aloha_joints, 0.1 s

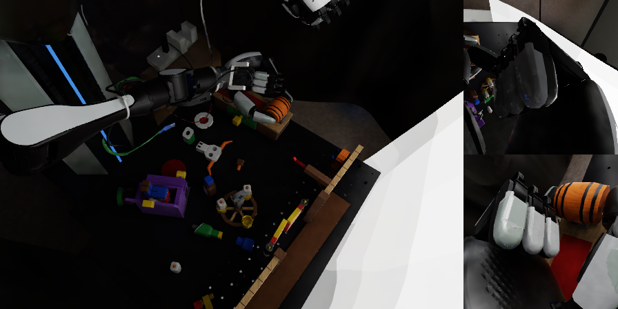R joints -27 -112 75 -132 -22 -32, 454 201 83, 78 0 -63, 0 -100 0, 53, tips 37 111 72, 39 33 78, 24 75 5, 40 72 -8, 55 71 -20. L joints -34 -43 51 37 76 57, 413 306 237, -20 -3 -98, 98 -8 -20, 0, tips 20 -84 76, 18 -57 77, 14 -73 18, 31 -74 7, 48 -74 -3. Camera 628 -214 665, -28 38 -88, 80 59 0
[-0.586, -0.753, 0.887, 0.638, 1.321, 0.998, 0.00, 0.020, -0.084, 0.076, 0.018, -0.057, 0.077, 0.014, -0.073, 0.018, 0.031, -0.074, 0.007, 0.048, -0.074, -0.003, -0.477, -1.959, 1.308, -2.308, -0.382, -0.567, 0.56, 0.037, 0.111, 0.072, 0.039, 0.033, 0.078, 0.024, 0.075, 0.005, 0.040, 0.072, -0.008, 0.055, 0.071, -0.020]

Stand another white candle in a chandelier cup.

[-0.586, -0.753, 0.887, 0.638, 1.321, 0.998, 0.00, 0.020, -0.084, 0.076, 0.018, -0.057, 0.077, 0.014, -0.073, 0.018, 0.031, -0.074, 0.007, 0.048, -0.074, -0.003, -0.478, -1.959, 1.308, -2.307, -0.382, -0.567, 0.66, 0.037, 0.112, 0.072, 0.039, 0.033, 0.078, 0.024, 0.075, 0.005, 0.040, 0.072, -0.008, 0.055, 0.071, -0.020]
